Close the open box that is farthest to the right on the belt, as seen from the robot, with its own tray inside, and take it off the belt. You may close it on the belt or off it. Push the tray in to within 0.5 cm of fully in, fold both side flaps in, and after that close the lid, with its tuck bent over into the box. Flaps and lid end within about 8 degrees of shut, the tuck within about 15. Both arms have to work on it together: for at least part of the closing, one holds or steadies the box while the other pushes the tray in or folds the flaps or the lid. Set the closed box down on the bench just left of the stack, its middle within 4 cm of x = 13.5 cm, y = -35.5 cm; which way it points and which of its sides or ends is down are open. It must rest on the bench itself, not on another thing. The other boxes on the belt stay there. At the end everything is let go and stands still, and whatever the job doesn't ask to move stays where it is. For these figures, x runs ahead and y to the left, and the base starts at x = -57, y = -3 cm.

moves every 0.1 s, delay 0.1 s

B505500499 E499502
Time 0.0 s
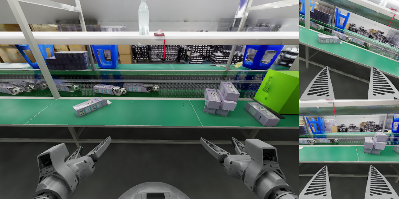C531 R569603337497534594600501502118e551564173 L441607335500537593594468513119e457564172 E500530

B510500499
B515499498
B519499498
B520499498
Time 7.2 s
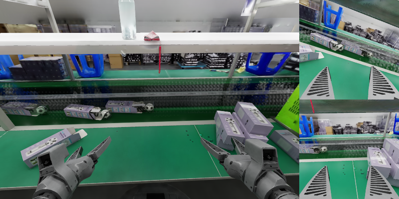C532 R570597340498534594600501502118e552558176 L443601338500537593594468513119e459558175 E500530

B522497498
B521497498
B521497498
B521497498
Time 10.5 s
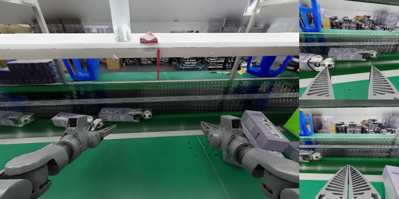C531 R566604366490537592599500511000e561597209 L444607365511546588599496490119e426594212 E500530

R488500521500496499500 L495497521499507511500
R482506526498494499500e515511535 L496500524497509513500
R478507529498493499500 L497499527497511516500
R477506528499493499500 L496498527497512516500
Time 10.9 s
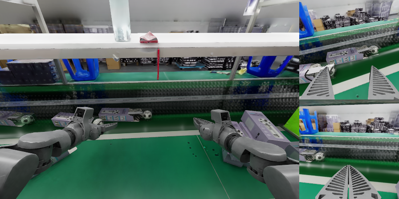C531 R560606375483539591598500518000e566602222 L443608373514551585597512477119e410590228 E500530

R475507526499492499500 L494498525497512516500e454463543
R474508525498492499500 L494498524497511517500e458458540
R474508524498492499500 L493497524498511517500
R474507523498492499500 L492495524498511516500
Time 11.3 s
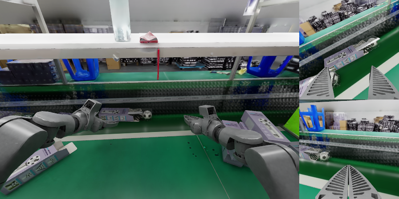C531 R550610385475542587596499528000e570604235 L443609382516558580587530460119e394577245 E500530

R475508523498492499500 L494496523498512516500
R475508523499492499500 L493495524498512517500
R476507524499492499500 L492494526498511517500
R477505524499492499500 L490490528499510516500
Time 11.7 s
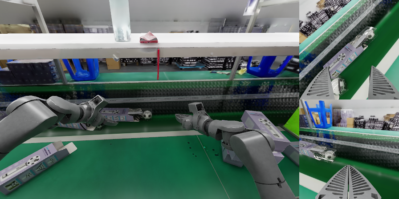C531 R540615394466545582592499539000e573604247 L443612389517567573570544443119e385560259 E500530

R479503525499492499500 L489488530500511516500e494452534
R480503526499492499500 L490488531500511516500e499459533
R481503527499492499500 L489486533501511516500
R481503526498492499500 L493485534501511515500
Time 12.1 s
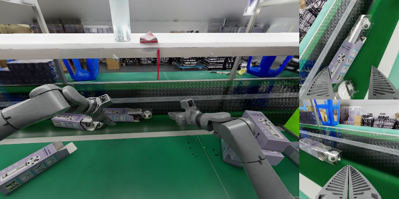C531 R531619403457548577587499549000e576602260 L441616397513574566547554430119e384544274 E500530

R481503526498492499500 L495489532500511514500
R482502526499492499500 L497490532500511513500
R490499517500496499500 L500489521501506508500
R492498514500496499500 L501491518501506507500
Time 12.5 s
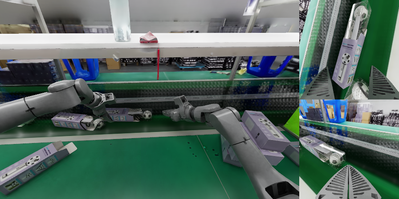C531 R523622411450550570581500558000e577598273 L439616406508578562525559423119e388539285 E500530

R488502514499495499500 L499501516499507509500
R490500516499495499500 L500500517499507508500
R494497511 L502496512500504504500
R496498509500498500500 L501497509500504504500
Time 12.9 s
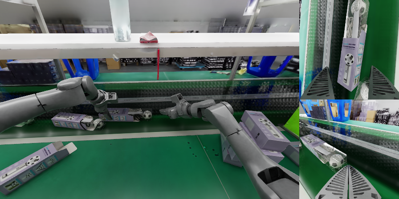C531 R517625416446552566577500564000e576597280 L437619411504579561513560421119e389539290 E500530

R494500508500497500500 L500500508500504505500
R494500508 L500500509500503505500
R496499507500498500500 L501499507500503504500
R496499506 L501499506500503503500
